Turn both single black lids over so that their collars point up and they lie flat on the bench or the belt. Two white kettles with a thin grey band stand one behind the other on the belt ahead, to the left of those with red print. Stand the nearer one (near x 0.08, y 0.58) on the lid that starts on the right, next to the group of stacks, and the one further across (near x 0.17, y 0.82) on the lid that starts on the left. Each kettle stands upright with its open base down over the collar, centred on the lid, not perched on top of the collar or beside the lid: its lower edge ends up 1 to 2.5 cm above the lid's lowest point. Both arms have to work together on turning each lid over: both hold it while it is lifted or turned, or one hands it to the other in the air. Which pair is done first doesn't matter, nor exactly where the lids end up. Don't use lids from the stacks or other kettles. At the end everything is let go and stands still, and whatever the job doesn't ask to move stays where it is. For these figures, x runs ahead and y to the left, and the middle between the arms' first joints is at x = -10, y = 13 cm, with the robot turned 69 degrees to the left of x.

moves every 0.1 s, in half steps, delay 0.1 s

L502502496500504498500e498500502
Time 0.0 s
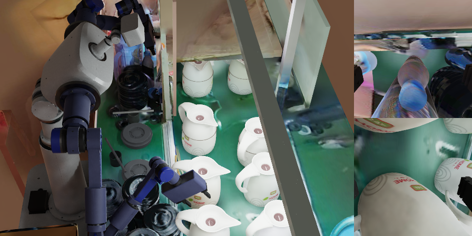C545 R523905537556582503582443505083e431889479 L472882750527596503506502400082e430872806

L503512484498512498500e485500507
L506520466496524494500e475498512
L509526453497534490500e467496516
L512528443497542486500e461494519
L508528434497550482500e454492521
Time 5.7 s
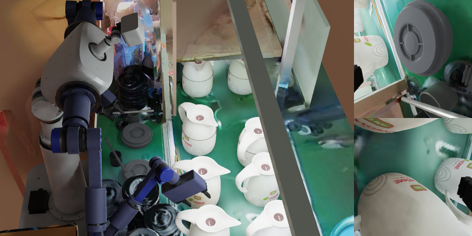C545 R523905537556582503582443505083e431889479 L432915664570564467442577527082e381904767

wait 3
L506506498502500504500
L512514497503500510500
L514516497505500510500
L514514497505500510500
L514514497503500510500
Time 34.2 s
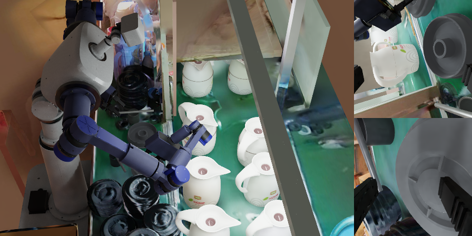C545 R466926607429570495570571505050e490866529 L437905664576540449467592522081e378893787

R506500502
R506500502
R506502502
R506502502
R504502502
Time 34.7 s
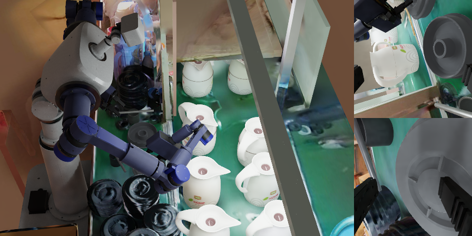C545 R467926608429570495570571505050e490866530 L437905664576540449467592522081e378893787

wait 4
R502486500
R502472500
R512464499500500500508
R524460502500500500508
R528458502500502500511
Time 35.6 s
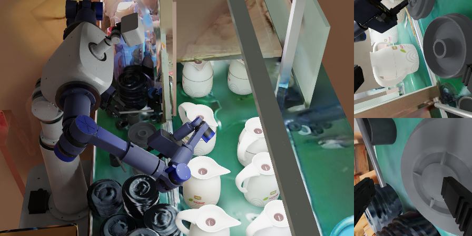C545 R470920607430571494571571505058e492863530 L437905664576540449467592522081e378893787

R526458502500500500509
R526458502500500500512
R528458502500500500508
R528456502500500500511
R526456502500500500508
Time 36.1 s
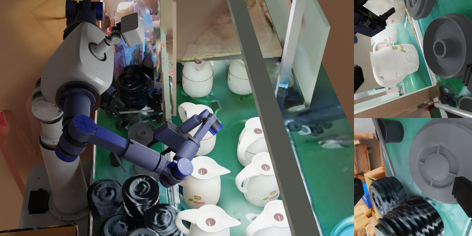C545 R477909607429571495571571504078e495857531 L437905664576540449467592522081e378893787

R514476501
R504494500
hold
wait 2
L507504490502500502500e497508486
L520512467504498506500e488528447
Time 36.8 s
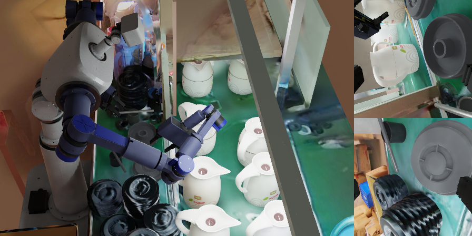C545 R479905608430571495571570504081e496855532 L437905663576541449467591523081e377896782

L532520438507496515500e477546400
L538522418506496522500e469552368
L534516414502498526500e469540362
L525508424500500524500e472526378
L514502449499500516500e481512421
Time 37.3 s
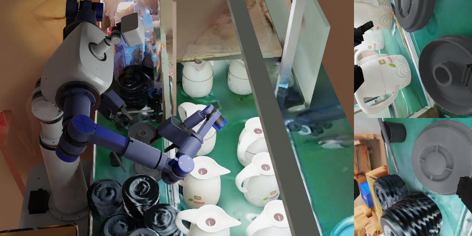C545 R479905608430571495571570504081e496855532 L446910644567557453450582528081e372904759

L505500480498500506500e492502471
L502500496
hold
hold
hold
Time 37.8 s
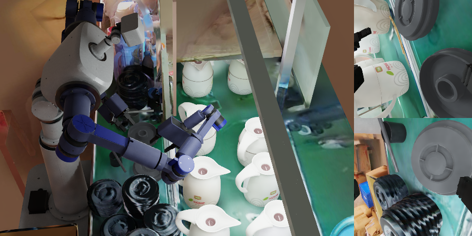C545 R479905608430571495571570504081e496855532 L447910642566558452448581527081e372906748

L505504486502504500500e509504489
L517516455506512500500e533514460
L533522422510520501500e561522432
L541518405512524501500e576522417
L536508410508524501500e571514423
L524500441504516500500e547506451
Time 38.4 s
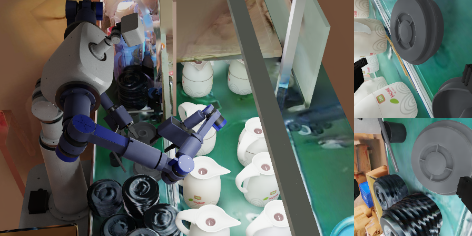C545 R479905608430571495571570504081e496855532 L453915622555564446454577544081e382909736

L512496477e519502479
L502498494
L500500500
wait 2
L504510498
L506518496
